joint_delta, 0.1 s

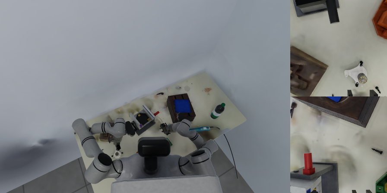R joints 27 104 -103 -123 -138 -102 287, 309 -119 126, 31 27 -91, -76 -51 -41, 22. L joints -55 -81 124 124 100 112 -206, 193 214 148, -4 18 -98, -91 -41 -4, 39. Camera -146 48 1287, 54 -4 -84, -4 -100 2

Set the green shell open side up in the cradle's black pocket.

R525520487480512423551496 L498509545522491489490501
